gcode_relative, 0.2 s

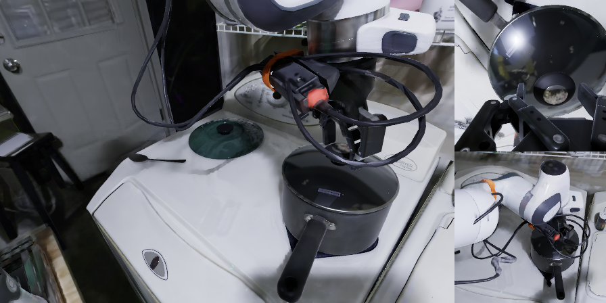R 553 -303 174, 15 -9 -99, 48 88 0, 72. Camera 194 -444 433, 52 64 -57, 73 -68 -8

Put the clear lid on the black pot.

G91 G1 X-0.4 Y0.6 Z5.7 A0.3 B-0.2 C0.0 S87.6
